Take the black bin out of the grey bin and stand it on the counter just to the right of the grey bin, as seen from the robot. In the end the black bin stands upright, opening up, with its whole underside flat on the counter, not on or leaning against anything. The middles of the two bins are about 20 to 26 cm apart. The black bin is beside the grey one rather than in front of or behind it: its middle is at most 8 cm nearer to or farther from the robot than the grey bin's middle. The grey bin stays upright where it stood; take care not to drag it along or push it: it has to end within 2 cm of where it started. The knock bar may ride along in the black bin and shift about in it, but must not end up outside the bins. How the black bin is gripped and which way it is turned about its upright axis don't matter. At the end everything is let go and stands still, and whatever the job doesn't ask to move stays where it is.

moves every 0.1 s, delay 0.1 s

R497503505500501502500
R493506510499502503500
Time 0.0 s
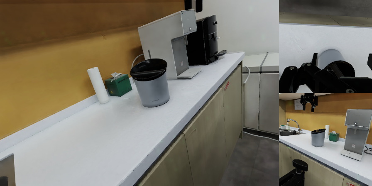C519 R552490384488599495434488426087e631417290

R486513521498503507494
R478518531497505510494
R477519532497504511500
R475520536497504511486
R472519538497504512486
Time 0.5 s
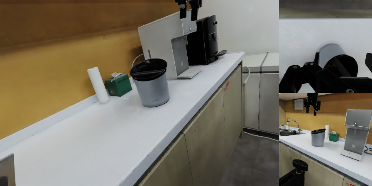C519 R548495391480598494431481430080e628417295

R471516538497504512489
R470517540497504513485
R469518542498504513486
R470517541498504512486
R470519542498504512478
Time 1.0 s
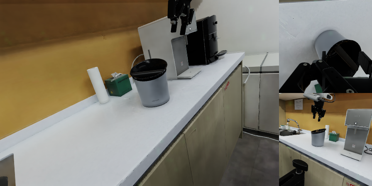C519 R540503403465593491430468436057e620416305

R469519542498504512486
R471519541499503512488
R478513532500502508500
R480512527500502507500
R481510523500502507500
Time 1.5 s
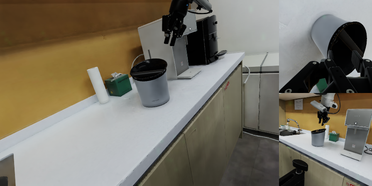C519 R532511414453588490431457442039e610418315

R482509521500502507500
R485509520501502506500
R487508518501501505500
R489506516501501505500
R491503514502501504500
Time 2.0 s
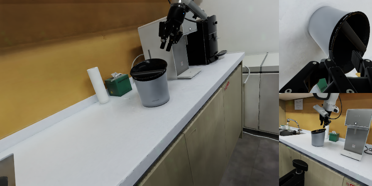C519 R528515418448584489433451445039e606420320

R493503512502501503500
R493504511502500503500
R493505510501500503500
R493506510501501503500
R494504510502501503500
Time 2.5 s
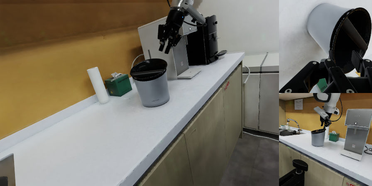C519 R526517420446583489433449445039e604421322

R496501509502500502500
R496499508502500502500
R497497508502500502500
R497497508502500502500
R497497508
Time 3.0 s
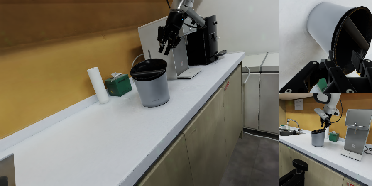C519 R525519420445583489433449446039e603422323

R498499507
R499500505
R499501503
hold
hold
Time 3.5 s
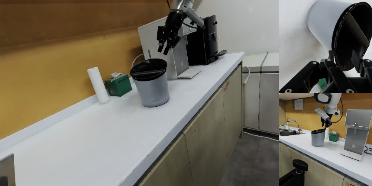C519 R525518422444582491434449445039e602422324

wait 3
R498505498
R496511497500501500500
R495516496
R494518495
R494518493500501500500
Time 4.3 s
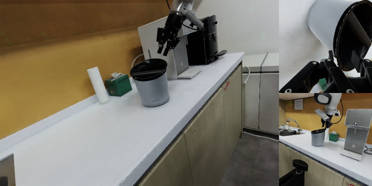C519 R524520423443582491434448446039e601422324

R495515493
R496511493
R497509493
R496509493
R496508492
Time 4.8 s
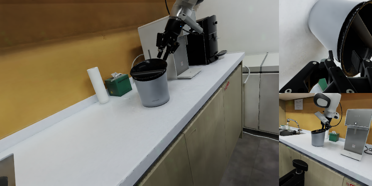C519 R523525423443582492434448446039e600423326

R497508492
R497507493
R498505493500500499489
R498504493500500499489
R498503493500500500492
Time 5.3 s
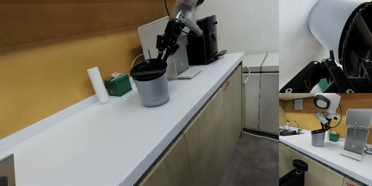C519 R522527422443582492434448446032e599424326

R499502494
R499502494
R499502494
R499500495
R500499496
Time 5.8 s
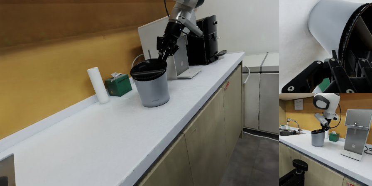C519 R522528422443582491433448446028e599424326

R501497498
R501497498
R501496499500500500472
R501497499500500500472
R501498499500500500475
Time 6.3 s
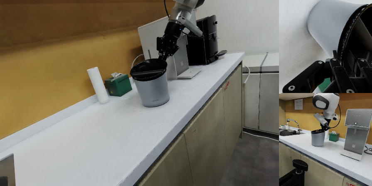C519 R521527421443582492433448446019e599423326

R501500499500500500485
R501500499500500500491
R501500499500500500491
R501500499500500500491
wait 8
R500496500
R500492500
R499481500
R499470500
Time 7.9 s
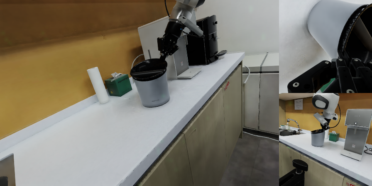C519 R522527421443582492433448446008e600423325

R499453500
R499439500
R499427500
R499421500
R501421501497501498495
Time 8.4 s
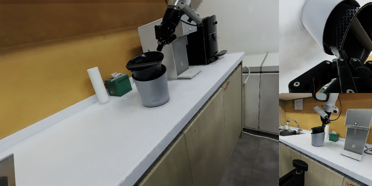C519 R521511420442581493435448445002e604421320

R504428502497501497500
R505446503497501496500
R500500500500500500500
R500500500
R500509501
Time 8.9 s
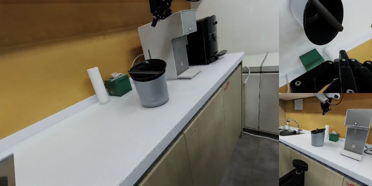C519 R521488419440580494436447444000e610418315

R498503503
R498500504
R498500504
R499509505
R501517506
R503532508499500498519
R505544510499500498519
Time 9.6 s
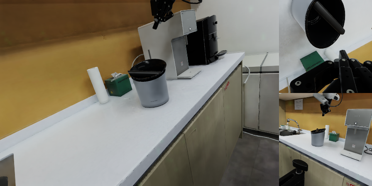C519 R521491418440580493436447444001e610418315

R506551512499501498516
R506550513499501498523
R505544512499501498517
R504536511499501498513
R502529511
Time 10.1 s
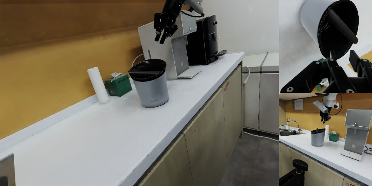C519 R523506419442581492435448445034e607419318

R502523510
R501520510
R501515509
R501513509
R500513508
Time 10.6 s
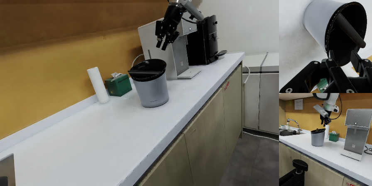C519 R524513420443582492434448445035e605420320

R499514508
R499515508
R499515508500500499500
R499512508
R499510508
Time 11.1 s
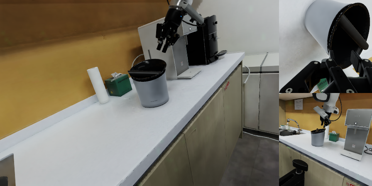C519 R524516420443582491434449445035e604421321

R498507508
R498506508
R498505508
R498505508
R498505507
R498504507
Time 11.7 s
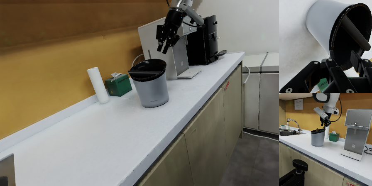C519 R524517420444582491434449445035e604421322

R498501506
R499500504
R500498502
hold
R500498498
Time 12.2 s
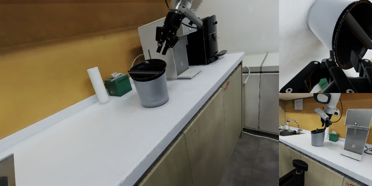C519 R523518422444582492434449445035e602422323

R500499497
R500499497
R500500497
R501500497
R501500497
R501500497
R501499497
R499505496
R498511495498500500500
R497516494
R497519495
R497518497
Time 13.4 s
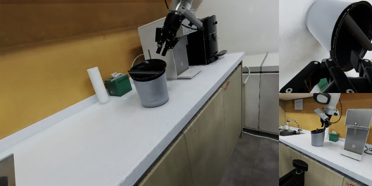C519 R522520421443582491434448446035e602422324

R498516498
R499512500
R499511501
R499511502
R499511503
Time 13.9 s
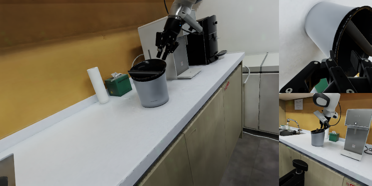C519 R521524419443582488435447446035e600423325

R499510503
R499509503
R499507504
R500506504
R500505504
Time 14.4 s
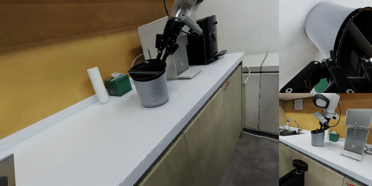C519 R521525419443582488435447446035e600423325

R500505504
R500505504
R500504503
R500503502
hold
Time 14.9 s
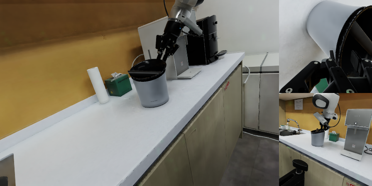C519 R521526420444582490434448446035e600423325

hold
hold
hold
R498499500500500501492
R496499501501499501492
R497500501501499500491
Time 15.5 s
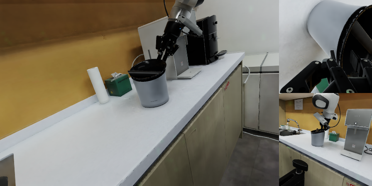C519 R521527420443582491434448446030e599423325

R498500501
hold
hold
hold
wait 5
R500500501500500500475
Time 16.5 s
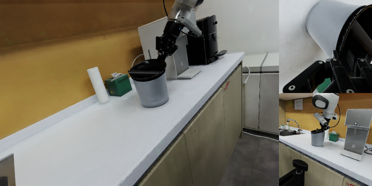C519 R520527420443582491434448445024e599423325

R500500501500500500475
R500500501500500500479
R500500500500500500489
R500499500499500500492
R500499500499500500492
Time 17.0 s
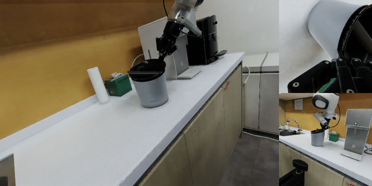C519 R520527420443582491434449445008e599423325

R500499500499500500492
hold
hold
hold
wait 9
R501498499
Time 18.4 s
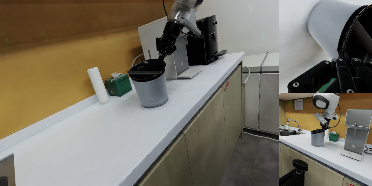C519 R520527420443582491434448445008e599424326

R501496499
R501492499
R501487500
R501480500
R501474500
R501466499
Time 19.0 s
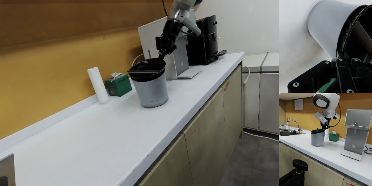C519 R520525421444582490434448446008e599423326

R501461497
R501458497
R501457496
R501459496
R501461496
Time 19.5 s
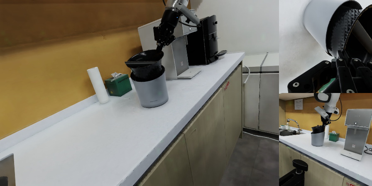C519 R520514421444582490434448446008e602422323

R501469496
R501475497
R500484497
R500489497
R500492497
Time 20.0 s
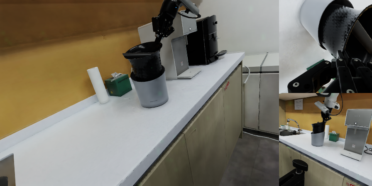C519 R521506421444582490434448446008e604421321

R500493497
R500493497
R500493497
R500493497
R500494497
R500497497
R500500498
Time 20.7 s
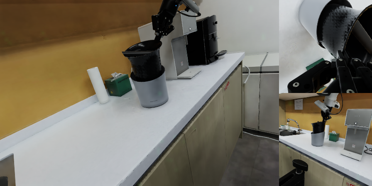C519 R521504421443582490434448445008e605420320

R500502498
R500503498
R500503498
R499502499
hold
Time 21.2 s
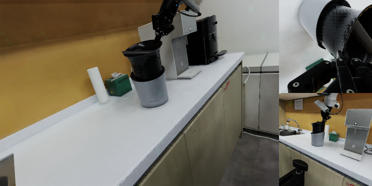C519 R521504420443582490434448445008e605420320

hold
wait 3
R500497502
R500495502
R500488502
R500482502
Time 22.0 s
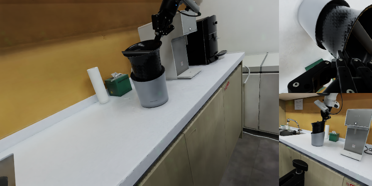C519 R520504420443582490434448445008e606420320

R500473502
R499466501
R499461501
R499458501
R504460503
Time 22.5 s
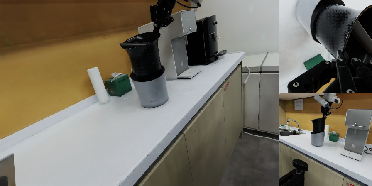C519 R521494420443582492434448445008e608419317

R509462506
R519473511
R527482515
R533491518
R536497519
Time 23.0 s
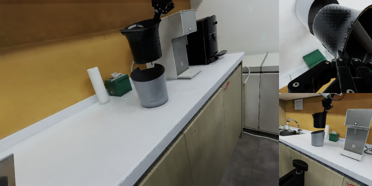C519 R526482422443582492434448446008e611418316

R538500519
R539500520500497499492
R541501522499497499492
R542500523499497499492
R533501522499496499492
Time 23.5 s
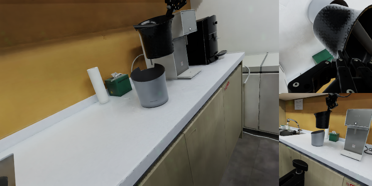C519 R541481427443582492433448448008e613419317

R533504523499496499492
R534506525499496499492
R529506523499497500492
R530512525499497500492
R530517526499497500492
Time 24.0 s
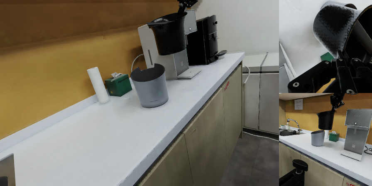C519 R556482433444582491432448448008e613419320

R524517523499496501492
R519526523499496501492
R515532523499497502492
R509531520499497502492
R504537519499497502492
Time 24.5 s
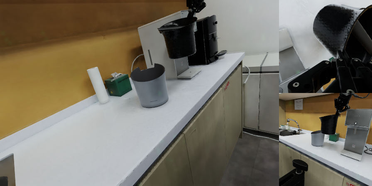C519 R566491438446583490432449448008e612421326

R500541518500498503492
R497537517500498503492
R497541517501499503492
R497544516502499503492
R497540515502499503492
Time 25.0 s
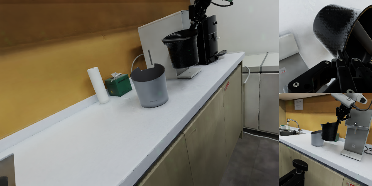C519 R568504441446583487432448448008e609424332

R497543514502499503492
R497544514502499503492
R496540513502499503492
R496537512502499503492
R496532512502499503492
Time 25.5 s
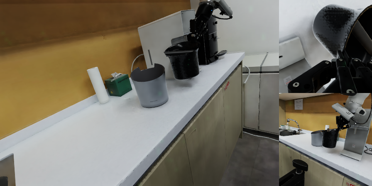C519 R568519443446583487432448448008e606427337

R496528512502500503492
R497522511502500504492
R497519510502500504492
R497516509502499503492
R497515509502499503492
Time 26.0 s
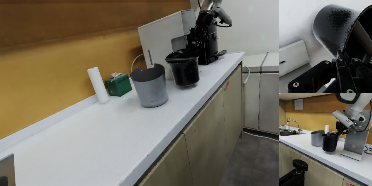C519 R568527445446583487432448448008e604430341

R496514509502499503492
R496514508502500503492
R496515508502500503492
R497514508502500503492
R497511507502499503492
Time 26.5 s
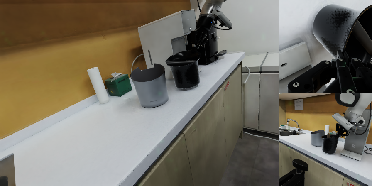C519 R568531445446583487432448448008e603431342

R497508507502499503492
R497506507502499503492
R497505507502500503492
R497505507502500503492
R498505506501500503492
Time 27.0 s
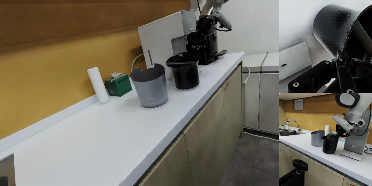C519 R568532446446583487433448448008e603431343

R498504504
R499502503
R499502502
R499502502
R499502501
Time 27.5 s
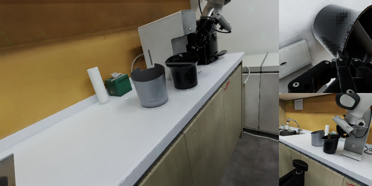C519 R567533447443582488434447447008e603432344

R500502501
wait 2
R501501499
R501501498
R501501498
R501501498
R501501498499500499528
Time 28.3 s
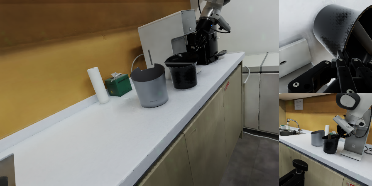C519 R567533447444582488434447447008e603432344

R501501498499500499528
R502500498499500499527
R502497499500500499517
R505486500500500500508
R507476501
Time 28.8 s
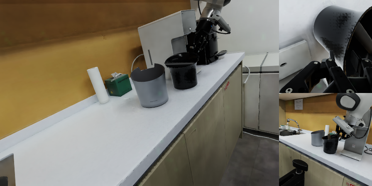C519 R567534447444582487434446447035e603432344

R512458499500500500519
R516443495501500499519
R515441491501500499531
R513445488501500499521
R509463488500500499512
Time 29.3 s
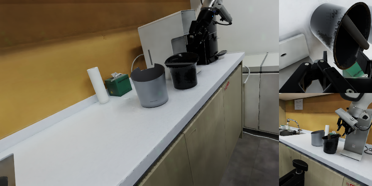C519 R570521448443581488435446447062e605430342

R506480490
R504492492
R504498494
R504498494
R504498495
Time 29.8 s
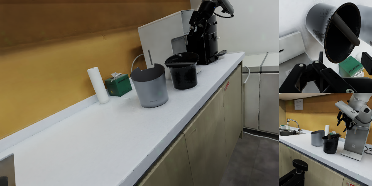C519 R571514447443581488435446447069e607428339

R503498495
R501497495
R500496496
R500497496
R499498497
